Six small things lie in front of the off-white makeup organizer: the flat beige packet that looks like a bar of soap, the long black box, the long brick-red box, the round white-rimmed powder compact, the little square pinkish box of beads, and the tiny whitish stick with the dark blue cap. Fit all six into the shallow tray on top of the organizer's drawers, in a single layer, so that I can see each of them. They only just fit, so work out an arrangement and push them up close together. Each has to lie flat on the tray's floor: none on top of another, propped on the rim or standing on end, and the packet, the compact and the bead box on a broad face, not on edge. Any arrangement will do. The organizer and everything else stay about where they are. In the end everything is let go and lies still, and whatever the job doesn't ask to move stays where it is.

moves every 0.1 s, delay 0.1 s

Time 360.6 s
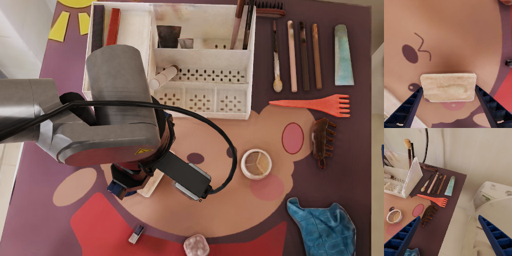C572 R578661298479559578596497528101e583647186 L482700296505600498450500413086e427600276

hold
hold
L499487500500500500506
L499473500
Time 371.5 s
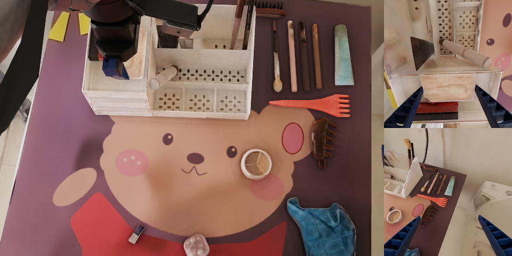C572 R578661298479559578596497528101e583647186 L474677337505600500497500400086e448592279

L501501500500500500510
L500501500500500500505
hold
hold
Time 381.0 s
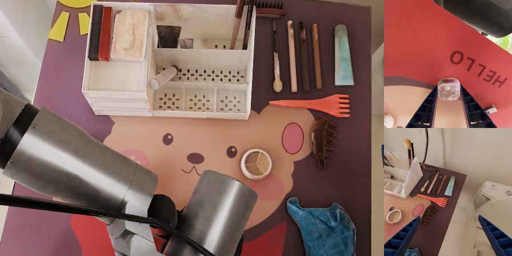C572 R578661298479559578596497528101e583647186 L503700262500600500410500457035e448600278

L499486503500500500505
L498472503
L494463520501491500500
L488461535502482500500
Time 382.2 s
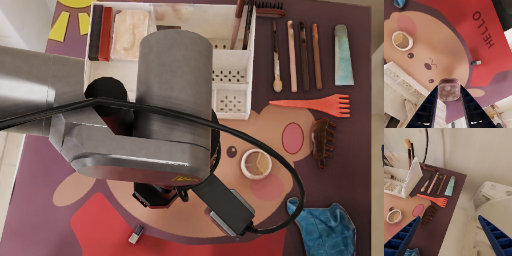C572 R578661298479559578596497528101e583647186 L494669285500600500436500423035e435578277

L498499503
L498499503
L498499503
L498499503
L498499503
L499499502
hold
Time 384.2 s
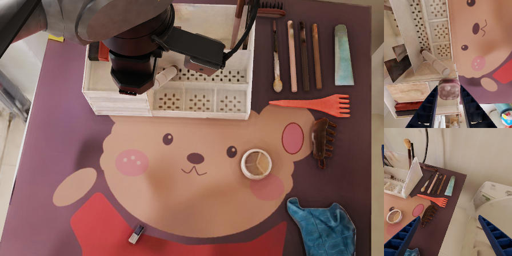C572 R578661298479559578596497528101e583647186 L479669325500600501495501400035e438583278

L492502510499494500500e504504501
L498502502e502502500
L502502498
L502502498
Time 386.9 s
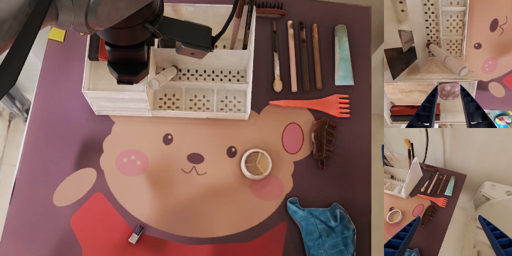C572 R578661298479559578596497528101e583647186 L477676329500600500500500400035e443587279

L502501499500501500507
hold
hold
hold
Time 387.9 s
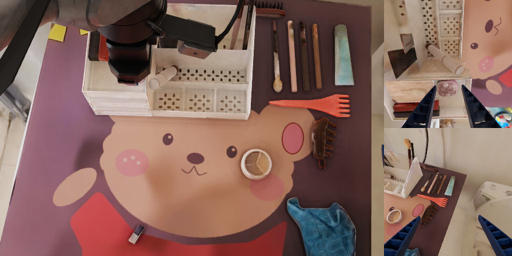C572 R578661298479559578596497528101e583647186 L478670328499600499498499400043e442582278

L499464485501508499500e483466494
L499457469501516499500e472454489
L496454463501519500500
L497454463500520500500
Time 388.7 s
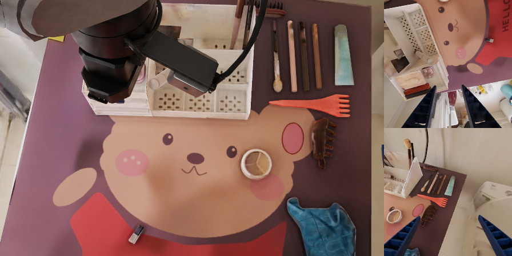C572 R578661298479559578596497528101e583647186 L478649312499600499469499405043e431565273

L498498502
L498498501
L498498501
L498498501
L498498502
L498498502
L498498502
L498498501
L498498501
L499498501
L499498501
L499498501
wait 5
L498505498e498502500
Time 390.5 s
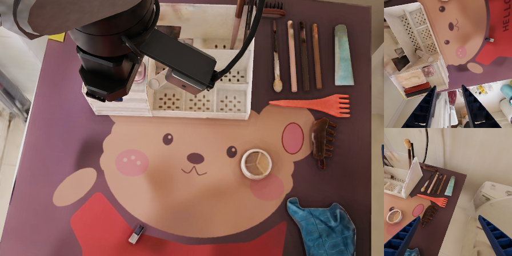C572 R578661298479559578596497528101e583647186 L478648312499600500470500405043e431565273

L493518493500501503500e497508502
L487536484499503507500e496518506
L485551474498505508500e494526507
L487559465498507507500e493532508
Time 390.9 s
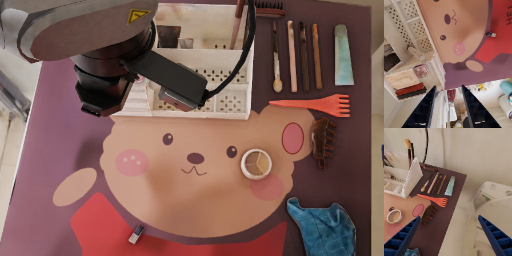C572 R578661298479559578596497528101e583647186 L473660307492600500468498405043e429571274

L491562457498509506500e492537507
L497560450498510503500e492540505
L505555445498511498500e491541502
L512547442498511495500e491539500
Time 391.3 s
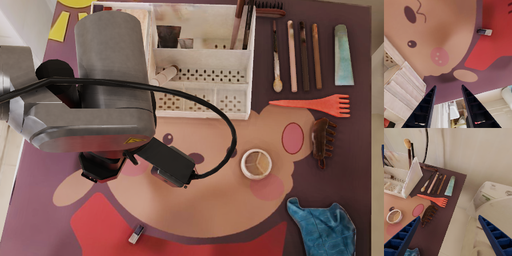C572 R578661298479559578596497528101e583647186 L470683290487599502457496410043e425585275

L517537442498509493500e493536498
L519526448497507491500e494531497
L517517458497506492500e495524496
L512509473498503495500e498515498
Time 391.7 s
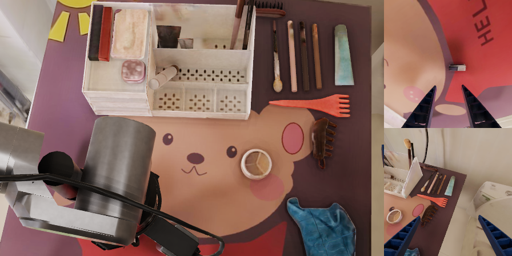C572 R578661298479559578596497528101e583647186 L476695271498600501449500414043e422596275

L507504486499502498500e501507499
L505501494
L504500496
L503500497
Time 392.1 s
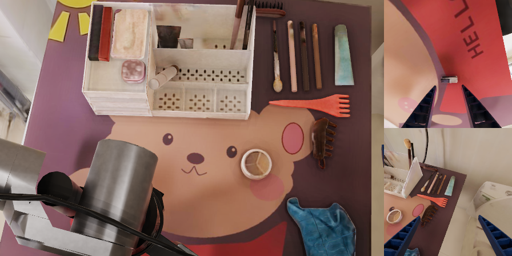C572 R578661298479559578596497528101e583647186 L478695269499600501448500415043e421599274

L503501497
L503501497
L503501497
L503501497
L503501497
L502500498
hold
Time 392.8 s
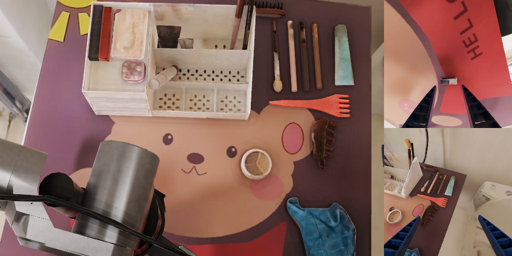C572 R578661298479559578596497528101e583647186 L478696268499600500448500415043e422599274

hold
L501506499
L501512499
L499514498
L499509498
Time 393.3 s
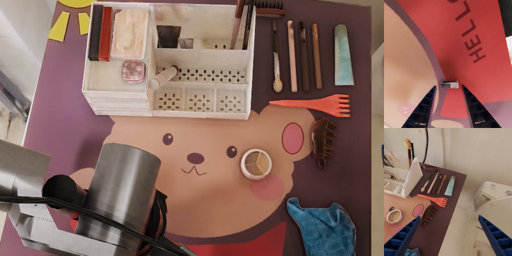C572 R578661298479559578596497528101e583647186 L479699268500600501447500415043e422601274

L499506498
L500503499499500500480
L499501499499500500480e502495501
L500500500500500500489e502495502
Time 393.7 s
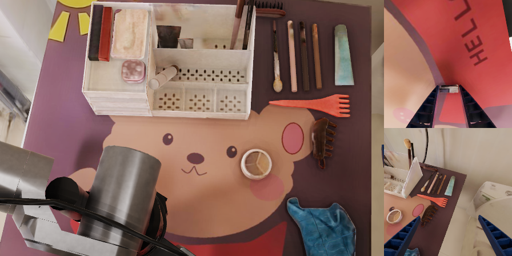C572 R578661298479559578596497528101e583647186 L479700268500600500447500415030e423602274

L499500500500500500494
L499500499500500500494
L499500500500500500494
L498487500500500500504
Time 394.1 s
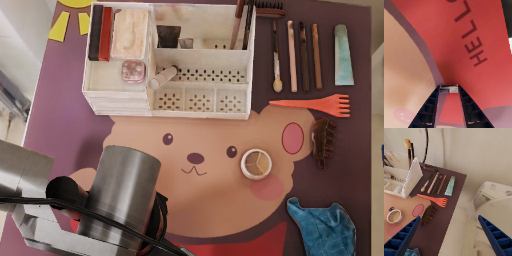C572 R578661298479559578596497528101e583647186 L479700268500600500447500415030e423599274

L498473500
L498462520501508500500
L497460536501516500500
L497459546502517500500
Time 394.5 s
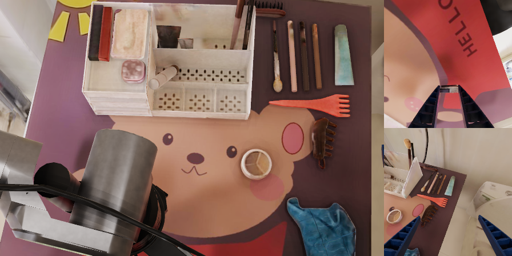C572 R578661298479559578596497528101e583647186 L478688273500600498436499423030e421591274

L496459544502517500500e496464497
L497459544502517500500e497466496
L496459544502518500500
L497475527501509500500
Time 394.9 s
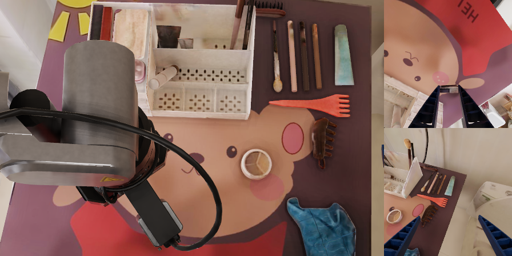C572 R578661298479559578596497528101e583647186 L477672289499600499416499445030e420580273

L498491510
L498499501
L498499501
L498499501
L498499501
L498499501
L498499501
L499499501
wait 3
L499500502500501500500e499500499
L499500506500503500500e500501500
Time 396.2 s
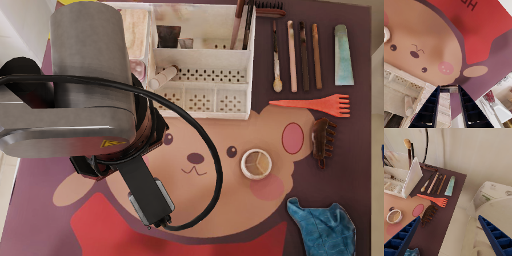C572 R578661298479559578596497528101e583647186 L477669292500600500416499446030e420578273

L500501512500505500500e502501501
L501501516500508500500e504502502
L502502519500511500500e506504503
L502503521500512500500e508505504
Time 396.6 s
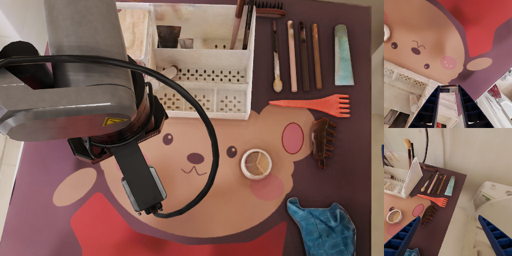C572 R578661298479559578596497528101e583647186 L476669299499600500410500456030e421579274

L502503523499513500500e509505504
L501503524499514500500e510505504
L500503525500514500500e510505504
L499503523500514500500e510506504
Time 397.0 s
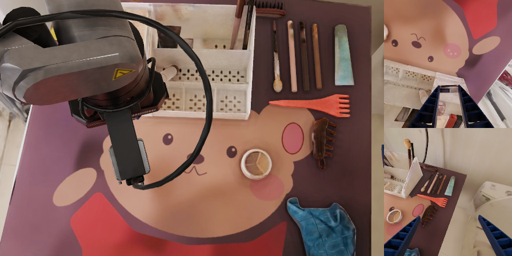C572 R578661298479559578596497528101e583647186 L476669310500600501403500476030e424580275

L499503522499513500500e510506504
L499502520499512500500e510505504
L499502517500511500500e509504503
L499503513500510500500e507504502
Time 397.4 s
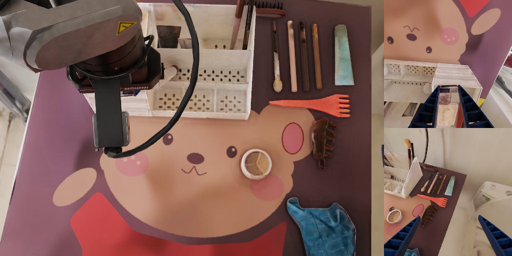C572 R578661298479559578596497528101e583647186 L474669319500600501400500494030e427582276

L500502509499507500500e506504502
L501502504499504500500e505503502
L502502500e503502501
L503502499
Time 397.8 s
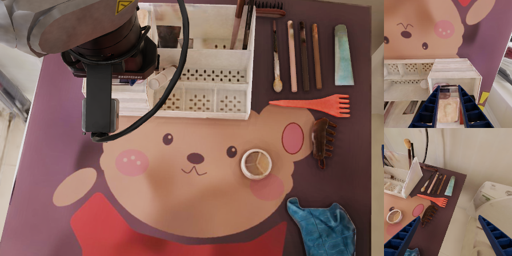C572 R578661298479559578596497528101e583647186 L473669321500600500400500501030e428582276

L503502499
L503502498
L503502498
L503502498
L503502498
L503502498
L503502498
L502502499
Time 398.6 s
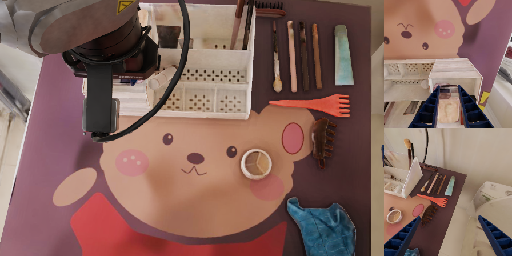C572 R578661298479559578596497528101e583647186 L474670321500600500400500501030e428582277

hold
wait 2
L502503500
L503506500
L501511500
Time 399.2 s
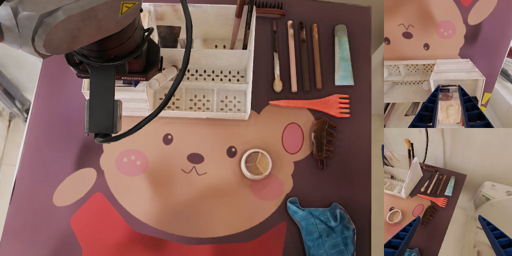C572 R578661298479559578596497528101e583647186 L475671321501600500400501502030e429583277

L499513500
L499513499e504500501
L499511499e504498501
L498505499
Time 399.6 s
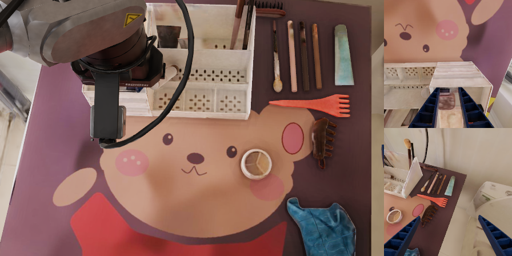C572 R578661298479559578596497528101e583647186 L475676321501600500400501501030e430584277

L499502497
L500501498
L498502500
L498501500500499501514
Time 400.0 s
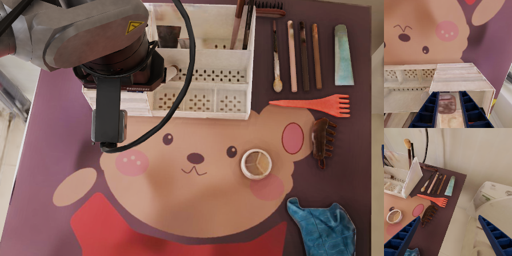C572 R578661298479559578596497528101e583647186 L475677320500600500400500502030e430584277

L498501500500499501505
hold
hold
hold
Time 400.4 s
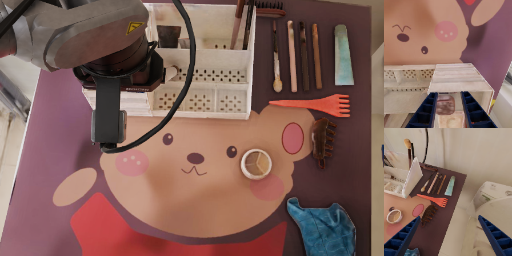C572 R578661298479559578596497528101e583647186 L475677320500600500400500501035e430584277

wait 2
L500490500
L500479500
L500472501500500499529
L498472503501500499529
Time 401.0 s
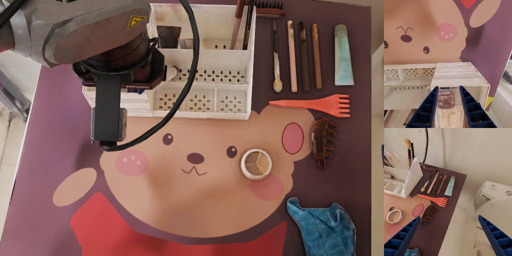C572 R578661298479559578596497528101e583647186 L475671320499600499400499502046e431580277

L513465496503508499517e500473495
L529458488505516498500e505466494
L520472492504511499500
L503490499
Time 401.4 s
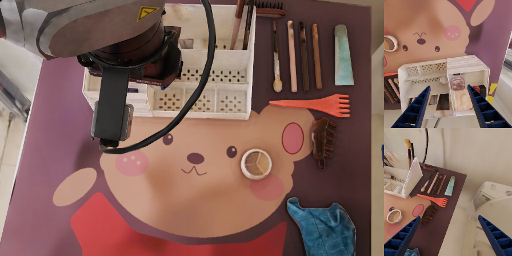C572 R578661298479559578596497528101e583647186 L483658317501600504401501516063e431572275

L497499501
L497499501
L497499501
L497499501
L497499501
L497499502
L498499501
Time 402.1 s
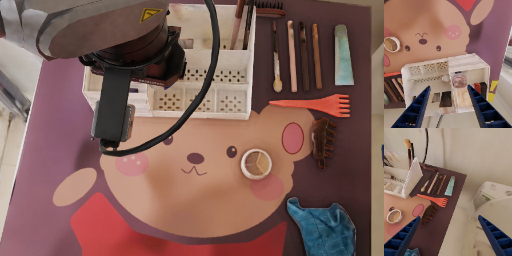C572 R578661298479559578596497528101e583647186 L483658317501600504401500516063e432572275

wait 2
L504505500501501500500e502504501
L516521499502505502500e514514506
L536542492503511503500e530528511
L556557482503515502500e543540511
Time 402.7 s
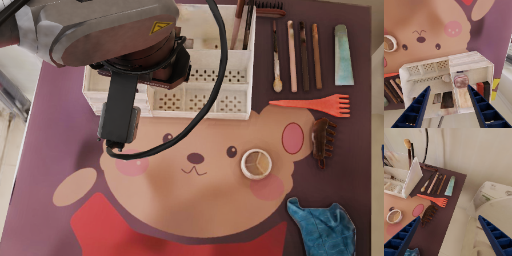C572 R578661298479559578596497528101e583647186 L488666317498600508403497522063e438577277

L568562471503517500500e548548506
L576561460503518497500e549551500
L575552453502517495500e545547494
L564539455501514494500e537538491
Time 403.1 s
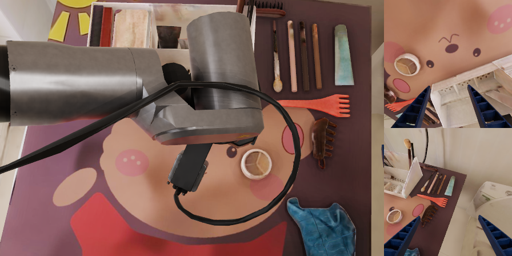C572 R578661298479559578596497528101e583647186 L517689305503599514411496545063e454593278

L541522468500509496500e523523492
L517509485499503498500e510510496
L506502496
L503500498
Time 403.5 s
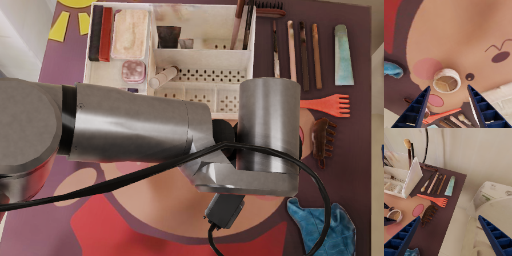C572 R578661298479559578596497528101e583647186 L527695298508599514414500551063e461601277

L503500497
L503500497
L503500497
L503500497
L503500497
L503500497
L502501498
hold
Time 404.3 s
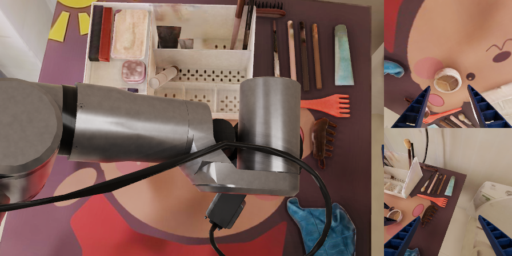C572 R578661298479559578596497528101e583647186 L527695298508599514414500551063e461601276

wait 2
L501506499
L501512500
L499511500
L499506500
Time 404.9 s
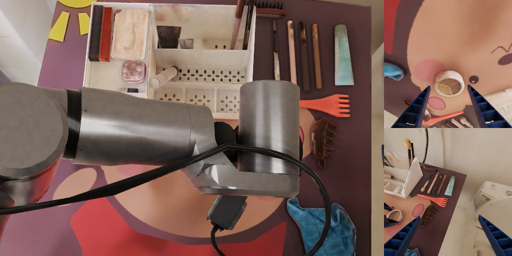C572 R578661298479559578596497528101e583647186 L528698297508599513414501551063e462603276

L500504500
L499503500500501501479
L499501501500501501479
L499500501500500500488
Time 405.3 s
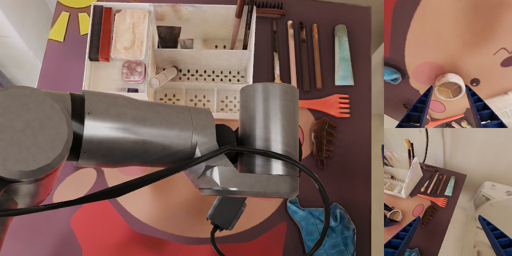C572 R578661298479559578596497528101e583647186 L528699297508599513414500551048e462604276

L499500500501500500494
L499500501501500500494
L498500502500500500495
L498486502500500500505
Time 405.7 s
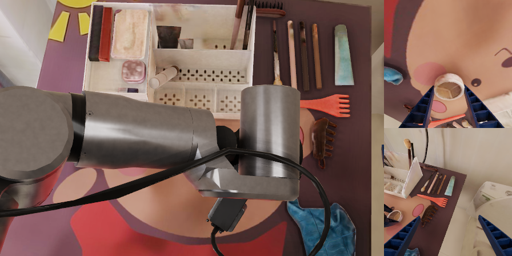C572 R578661298479559578596497528101e583647186 L528699297509599513414500552048e462602276

L497472502
L484462512501490500500
L470460519501482500500
L463459523501480500500
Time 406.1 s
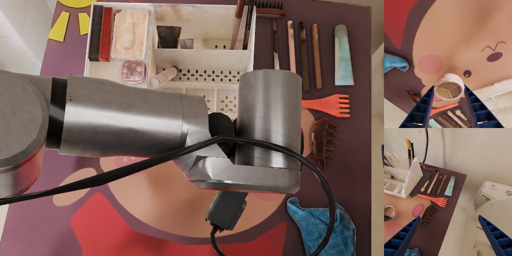C572 R578661298479559578596497528101e583647186 L522686299506599514409500541048e457596278

L463458522501480500500
L463458522501480500500
L464458521501480500500e476464499
L479475514501488500500e487474498
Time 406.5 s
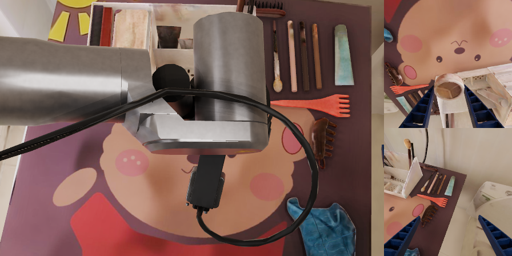C572 R578661298479559578596497528101e583647186 L508670306503599514401501513048e447586279

L491490508502497501500
L497499502
L497499502
L497499502
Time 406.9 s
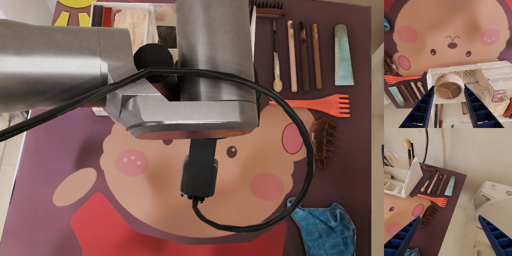C572 R578661298479559578596497528101e583647186 L506668307502599515401500511048e445582279

L497499502
L497499502
L497499502
L498499503
L499500502
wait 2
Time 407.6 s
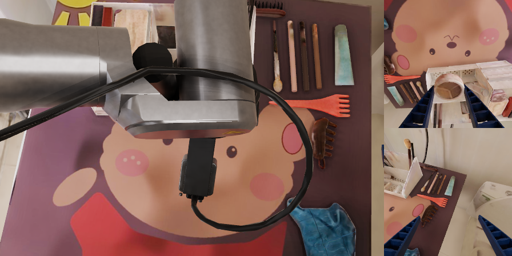C572 R578661298479559578596497528101e583647186 L506668308501599516401500510048e443581279

hold
L492500506500494500500e495500500
L471500521499480500500e486500500
L445501536499464500500e474501499
L425502542500453500500e467501497
L419502536500452500500e466501496
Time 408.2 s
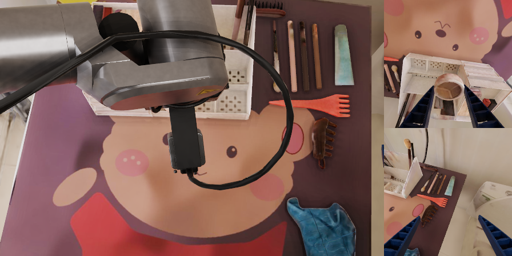C572 R578661298479559578596497528101e583647186 L487668319495599515407500464048e437582278

L427502526500459500500e471502495
L452502514500473500500e481502496
L480502505499489500500e493501499
L496501500
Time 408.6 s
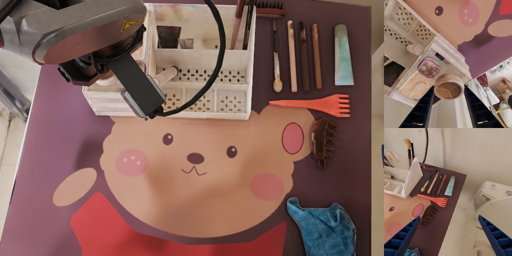C572 R578661298479559578596497528101e583647186 L466668326489599511429500430048e428582276

hold
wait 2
L500503499
L500506499
L500510499
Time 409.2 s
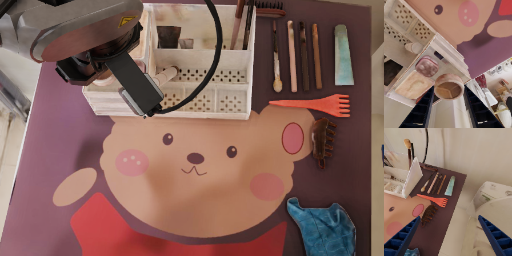C572 R578661298479559578596497528101e583647186 L466669326489599511429500430048e428582276

L501513499e505499501
L502513499e507497501
L501510500
L502507500
